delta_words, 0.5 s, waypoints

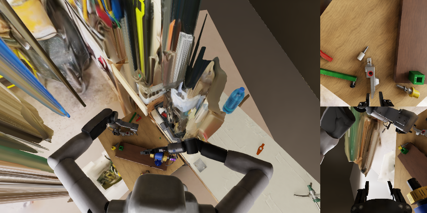R -73 1013 259, -92 38 -5, 34 87 37, 44. L -269 1207 447, 1 100 3, -19 3 -98, 22. Camera 1202, 1 88 47, 100 -1 0

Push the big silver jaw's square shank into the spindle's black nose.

R right 0 tipaway 1 open 1 L left 1 down 4 away 2 tipaway 0 close 1
